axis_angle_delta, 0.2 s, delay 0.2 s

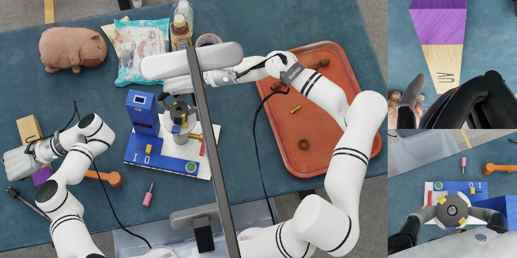R 394 -15 243, -44 22 -87, 40 91 3, 44, tips 1 91 131, -12 129 152, -14 79 83, -30 81 74, -49 81 77. L 405 428 87, 51 7 -85, -14 99 0, 77, tips 9 77 137, 25 144 148, 27 71 84, 38 79 72, 51 86 60. Camera -53 46 1417, 31 -7 -95, -22 -98 0

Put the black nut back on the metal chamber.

right position: 0.0 -0.1 -1.1; rotation: -0.73 -0.43 -0.53 0.2; gripper: 0.0; thumb: 0.0 0.0 0.0; index: 0.0 0.0 0.0; middle: 0.0 0.0 0.0; ring: 0.0 0.0 0.0
left position: 0.0 0.0 0.0; gripper: 8.2; thumb: 0.0 0.1 0.0; index: 0.0 0.0 0.0
